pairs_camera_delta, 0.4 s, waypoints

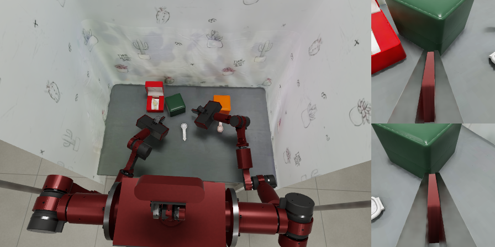R 50 -72 1354, -68 -21 70, 56 -77 31, 0. L -130 -26 1337, 43 -42 80, 85 50 -19, 0. Camera 1300, 1 -38 -92

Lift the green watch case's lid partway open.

R: position x=-30 y=-21 z=+34 rotation rx=+0.2 ry=-0.4 rz=+0.2 | L: position x=+16 y=-31 z=+32 rotation rx=+0.1 ry=+0.0 rz=+0.0
